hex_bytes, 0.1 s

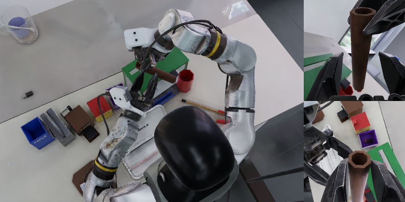R -24 683 387, -48 87 -14, -21 4 98, 24. L -9 715 371, 36 -15 92, 73 -57 -38, 44. Camera 968, 0 92 38, 100 0 0

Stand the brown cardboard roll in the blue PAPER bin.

800800800800800800FFF8007FA8257F3817802750
